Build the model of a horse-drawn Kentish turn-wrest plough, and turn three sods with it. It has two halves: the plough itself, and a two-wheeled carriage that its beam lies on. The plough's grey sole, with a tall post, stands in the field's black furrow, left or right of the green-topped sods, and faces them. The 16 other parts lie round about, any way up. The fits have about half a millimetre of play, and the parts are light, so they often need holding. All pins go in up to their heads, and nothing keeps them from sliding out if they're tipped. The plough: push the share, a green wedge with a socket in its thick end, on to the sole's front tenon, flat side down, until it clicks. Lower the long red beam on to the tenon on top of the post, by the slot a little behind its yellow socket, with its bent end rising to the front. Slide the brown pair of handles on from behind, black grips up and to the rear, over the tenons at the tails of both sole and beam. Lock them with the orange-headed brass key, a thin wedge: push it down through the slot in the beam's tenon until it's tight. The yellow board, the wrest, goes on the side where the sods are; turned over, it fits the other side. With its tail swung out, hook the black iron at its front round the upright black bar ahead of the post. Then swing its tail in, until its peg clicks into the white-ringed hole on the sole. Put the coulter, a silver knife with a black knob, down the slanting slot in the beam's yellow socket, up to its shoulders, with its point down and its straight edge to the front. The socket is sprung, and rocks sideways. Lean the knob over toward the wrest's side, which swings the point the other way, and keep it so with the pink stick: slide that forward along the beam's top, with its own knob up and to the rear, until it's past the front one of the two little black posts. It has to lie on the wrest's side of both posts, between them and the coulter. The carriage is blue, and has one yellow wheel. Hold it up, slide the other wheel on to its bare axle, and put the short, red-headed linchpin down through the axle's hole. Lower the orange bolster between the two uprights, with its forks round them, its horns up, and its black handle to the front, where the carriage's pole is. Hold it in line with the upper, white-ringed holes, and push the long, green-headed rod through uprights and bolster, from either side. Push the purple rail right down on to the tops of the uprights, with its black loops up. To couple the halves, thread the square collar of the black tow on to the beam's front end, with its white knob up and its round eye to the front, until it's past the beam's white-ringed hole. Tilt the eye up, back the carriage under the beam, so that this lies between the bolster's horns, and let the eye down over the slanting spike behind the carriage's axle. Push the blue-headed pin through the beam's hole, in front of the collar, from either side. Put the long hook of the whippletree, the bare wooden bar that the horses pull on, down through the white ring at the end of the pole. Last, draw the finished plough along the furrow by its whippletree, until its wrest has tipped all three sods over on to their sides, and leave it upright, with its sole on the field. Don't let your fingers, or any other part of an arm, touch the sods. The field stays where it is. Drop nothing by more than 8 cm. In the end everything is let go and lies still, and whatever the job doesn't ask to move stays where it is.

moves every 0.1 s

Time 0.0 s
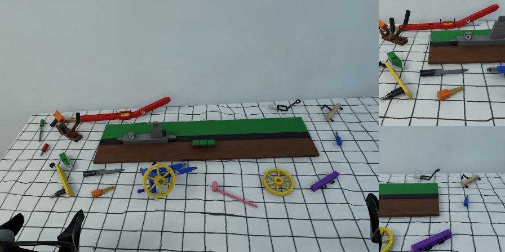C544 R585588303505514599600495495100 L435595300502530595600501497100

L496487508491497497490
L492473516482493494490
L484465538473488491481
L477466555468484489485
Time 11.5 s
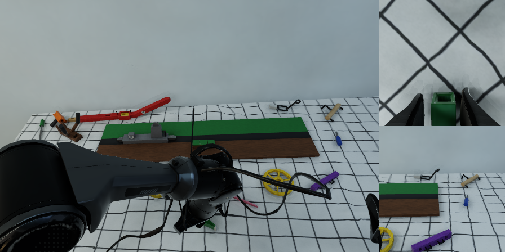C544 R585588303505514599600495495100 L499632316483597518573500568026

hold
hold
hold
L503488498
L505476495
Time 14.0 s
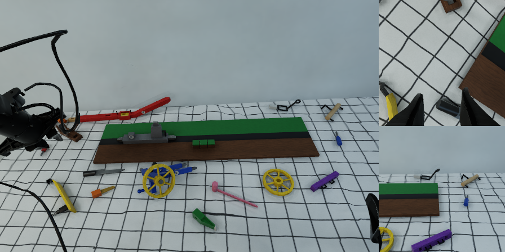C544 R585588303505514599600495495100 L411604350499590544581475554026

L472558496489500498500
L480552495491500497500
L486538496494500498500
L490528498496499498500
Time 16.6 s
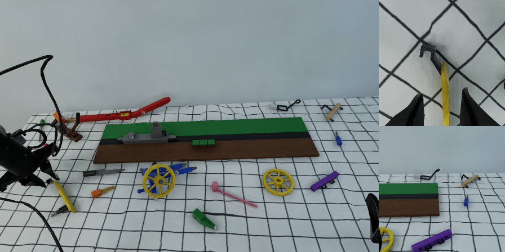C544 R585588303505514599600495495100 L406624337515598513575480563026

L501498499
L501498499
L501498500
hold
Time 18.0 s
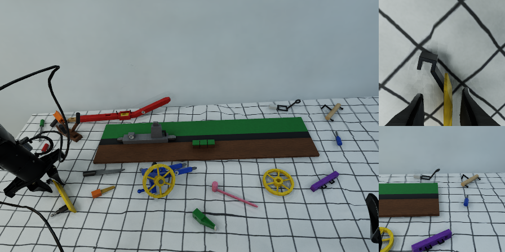C544 R585588303505514599600495495100 L407631337516598512572480566026

L502503501
L503503500
L503503500
L502503500
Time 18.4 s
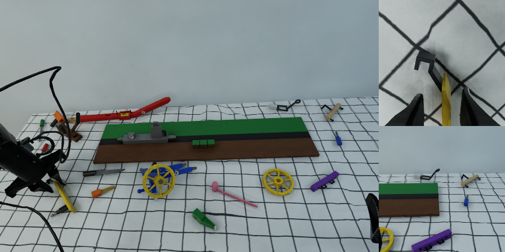C544 R585588303505514599600495495100 L407632337516598512573480565026

hold
L500501500500500500474
L500500500500499500474
L500500500500499500488
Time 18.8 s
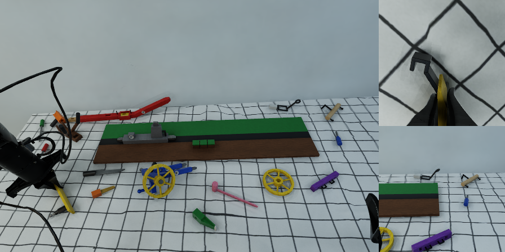C544 R585588303505514599600495495100 L407632337516598512573480565005

L500500500500499500495
L500500500500500500495
L500500500500500500495
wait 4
R491489506500495505494 L500487500
R482479513500491510494 L501475501
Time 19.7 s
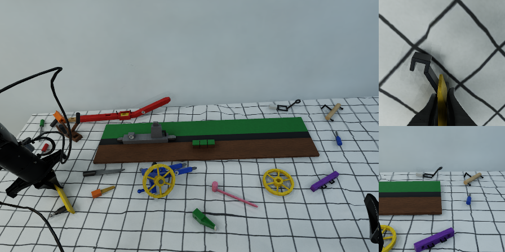C544 R584588304502516599600496498097 L407631337516598512573480565005

R468465525499486517488 L510455509507504501495
R459455534499483522490 L517438518514508503495
R450455540498483523487 L533435525519513503495
R446459543498484523491 L547439528521517501495
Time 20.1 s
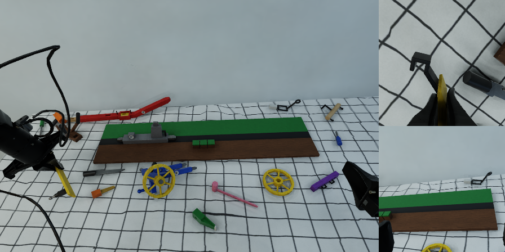C544 R570577314479519596597519518080 L414615343516596524579473555005

R441470542496486522488 L561449526520521497495
R438477541495487520492 L569455524519523495495
R434486536494488518489 L572458520518524495495
R432492533494489517492 L572457517518523494495
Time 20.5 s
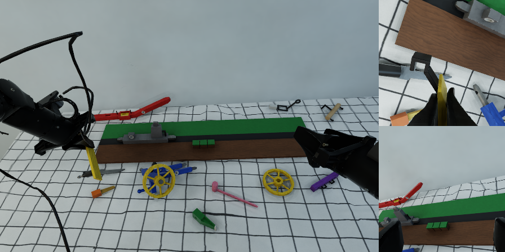C544 R549572327460521589586542529066 L437603350529589535587460528005

R429499527495490514490 L572455512519523494495
R428503522495490513493 L572453507519522493495
R427509516494491511491 L571452501519522493495
R428512512494492512493 L571451497519521492495
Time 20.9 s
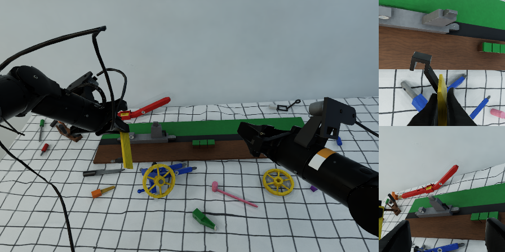C544 R524577334447524581577554534054 L462592351546579540587450497005

R431516506495493510491 L568453492518521492495
R434519501495494510494 L565455489517520491495
R443517497496495508494 L555475491511517493495
R451516496496496507500 L546494494505513494495
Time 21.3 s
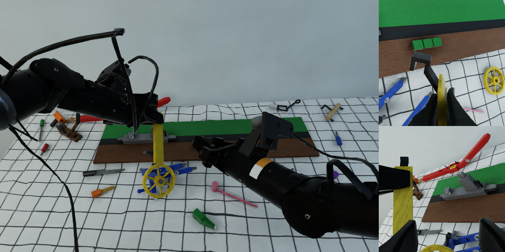C544 R503586333439526575570563535045 L482583347562569538579445473005

R462511496497497506500 L533504498501509496495
R471508497498498505500 L523510501499506498495
R483502499500499504500 L512505503500504499495
R491498501501500503500 L506499503
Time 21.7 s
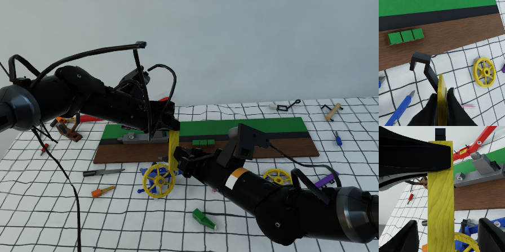C544 R495590331436527572567566534044 L489588346565569532576442469005

R496495502 L502494504
R497494502 L502493503
R497494502 L502493503
R497494503 L502494503
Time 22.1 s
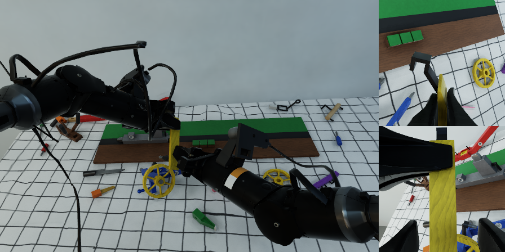C544 R495590332436526573566567534044 L490587347566568532575443468005

R498496502 L501495502
R499498501 L501497501
hold
hold
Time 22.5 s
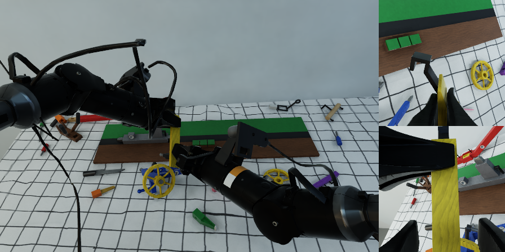C544 R494589332436525573566567535044 L490586347566568533575443467005

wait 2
R495501508
R491501515499500499500
R488503518
R489505518
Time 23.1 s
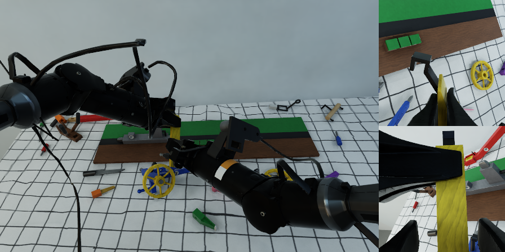C544 R490589336436524573565568534044 L490586347566568533575443467005

R493506511
R498505505
R501504502
R502503502
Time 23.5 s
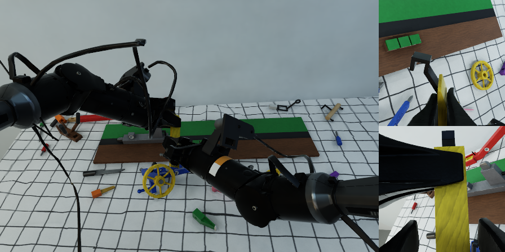C544 R489590338436524573565568534044 L490586347566568533575443467005

R502503502
R502503501
R501502501
hold
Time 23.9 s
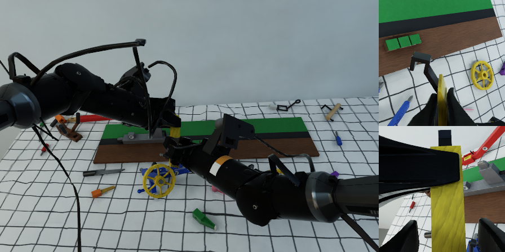C544 R489590338436526573566567534044 L490586347566568533575443467005

R500501500500500500470
R500500500500500500470
R500500500500500500484
R501500500500501500491
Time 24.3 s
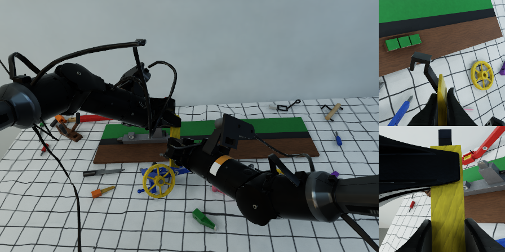C544 R489590338436526573566567534024 L490586347566568533575443467005

R500500500500501500491
R500500500500500500491
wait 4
L500500500500500500514
L500500500500500500512
L500500500500500500508
hold
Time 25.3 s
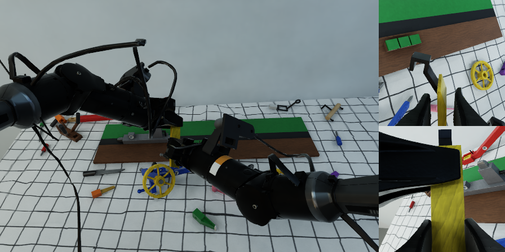C544 R489590338436526573566567534024 L490586347566568533575443467016

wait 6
R509504510499500498490 L492492496
R518507519498499495490 L484485492
R534509533497503493490 L476497496496496507500
R544508540497506493490 L472513503494493514500
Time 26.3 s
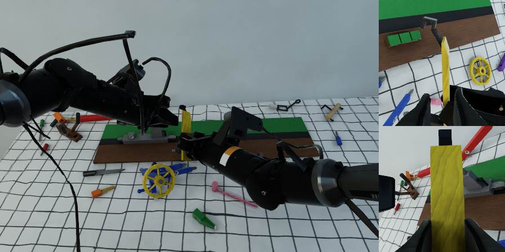C544 R497594346440532573571564530024 L487584346564570531576444469016

R551500544500513498490 L467537519492487523511
R554492545502517503490 L463553531492484530511
R554488541504519504490 L465557543497482532515
R555487539505520505490 L467554549503481533511
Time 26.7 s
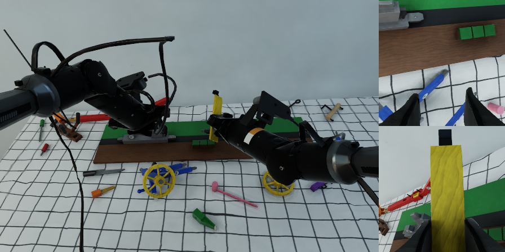C544 R513594359452532582574565518024 L478598353539587531592465484031

R549488531505518504490 L475539551509484528512
R544490526505516503490 L482528550513487523508
R533493518504512501490 L489516542513492517508
R527495514503509500490 L495509534512495512505
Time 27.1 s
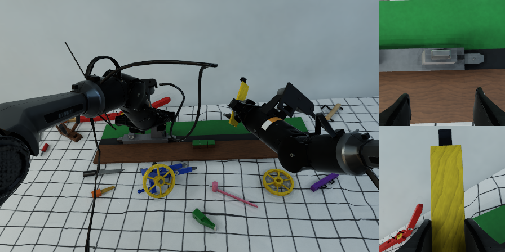C544 R529591368468527591574567505024 L471611368505590543600495498046

R516496508503505500490 L498503521509497507500
R508497504502503500490 L499500512506499503500
R503497502 L499499507504500501500
R501498501 L500499505
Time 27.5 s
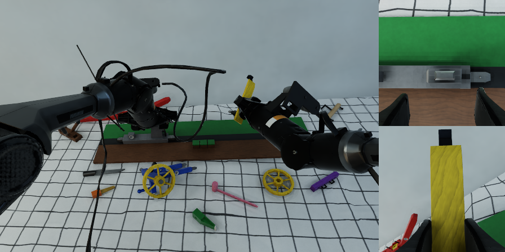C544 R532591369472527592573568503024 L471612371501588547600499500047

R501498501 L500500504
R500498500 L499500504
R500498500 L499500503
hold
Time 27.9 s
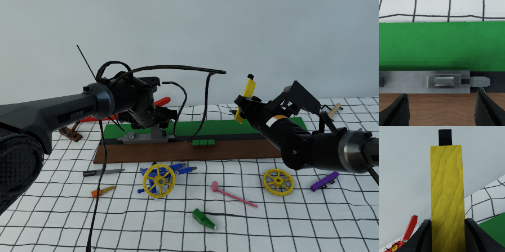C544 R532590370472526592574567504024 L471611372501587549600499499047

hold
hold
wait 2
L499509505
L498517511499499501500
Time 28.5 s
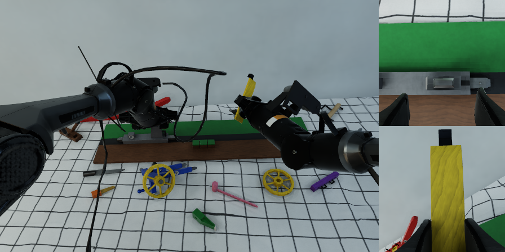C544 R532590370472525593574567504024 L471613373501587549600500499047

L498520514
L498519515
L498509512
L497501508
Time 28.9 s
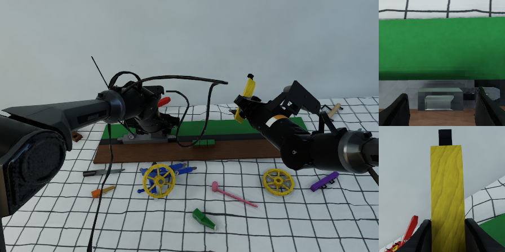C544 R532590370472525593574567504024 L471620375500588547600501499047

L498496506
L498495505
L498495504
L498495504
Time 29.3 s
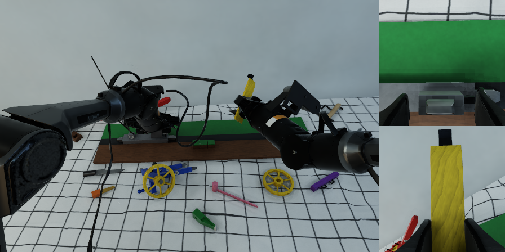C544 R532590370472525593574567504024 L471620376500588548600501499047

L498496503
L499497502
L499499501501500500473
L500499500500500500473
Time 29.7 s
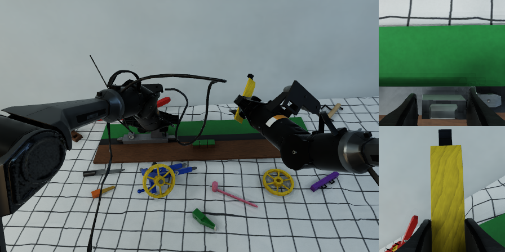C544 R532590370472525593574567504024 L471619377500587549600501499033

L500499500500500500485
L500500499500500500490
L500499500500500500490
L500499500500500500490
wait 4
R482501496499497504490 L500488500
R465502492498494509490 L500477499
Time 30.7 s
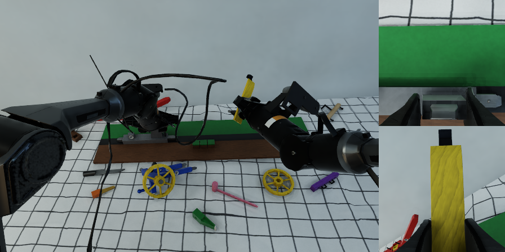C544 R530591369471526592573568504024 L470619376499588548600501500031

R443503484495490516490 L505469498500494495490
R429501479494488520490 L511461498501489491490
R424500474493487521490 L517454496501480484490
R425500471493487521490 L523452493501474479490
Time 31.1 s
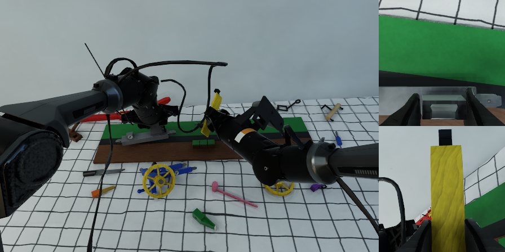C544 R507594361454526585557582506024 L472613375499590544598493516031

R437501474493489518490 L528452489499470476490
R447501477494490515490 L529454486498469475490
R465505491497495510490 L526458485498471478490
R479508502500498506490 L523461485498474480490
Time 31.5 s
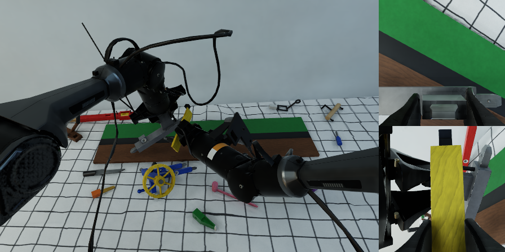C544 R492598354444525579545589504024 L479603371504591541583475550031

R490505506501500503490 L519466488499480484490
R495499505 L516470490500485487490
R496493503 L511475494501492491490
R496491503 L508479496502496494490
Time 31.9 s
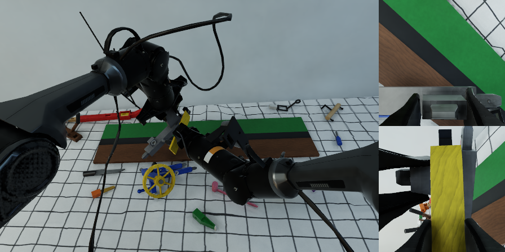C544 R491601355444525579545589504024 L483599368506592539570469564031

R496492502 L506482498503499496490
R497494502 L505483499503500497490
R499497501 L506483499503501497490
L506483499503501497490
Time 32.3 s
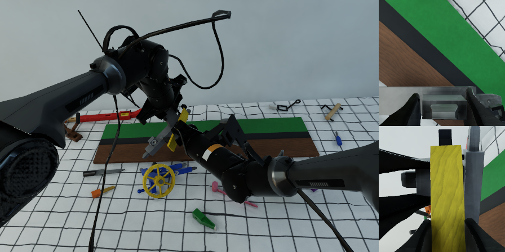C544 R490599355443523579543590505024 L483597368507592539570468564031

L505486500503501498490
L503491500
L502496500
hold
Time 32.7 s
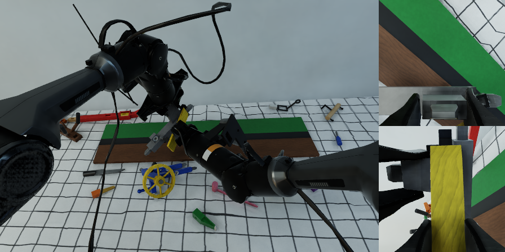C544 R490599355443523579543590505024 L484594368509591541569465563031

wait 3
R501498501
R502497502500501500490
R502497502
R502498501
R502498501
R502498501
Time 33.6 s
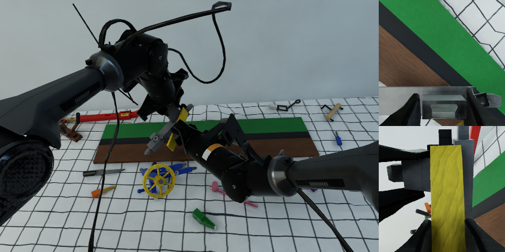C544 R490599356443523579543590505024 L484594368509591541569465563031

R502499501
hold
hold
hold
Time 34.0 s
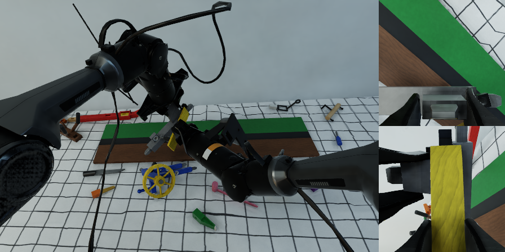C544 R490599356444523579543590505024 L484594368509591541569465563031

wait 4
R497501498
R495501497500501501490
R495501497
R493503495
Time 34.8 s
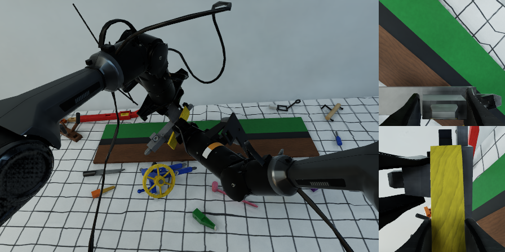C544 R490598356445523580543590504024 L484594368509591541569465563031

R491504493501500500490
R492504494
R494505496
R496505497
